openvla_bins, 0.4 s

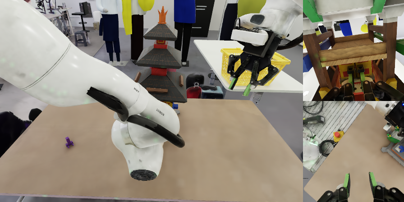R 273 -36 520, -31 89 33, -64 -45 62, 42. L 24 3 710, 13 -55 83, -99 -9 9, 16. Camera 577, 2 -82 -57

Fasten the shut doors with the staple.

128 128 128 128 128 128 121 125 139 112 128 128 128 47
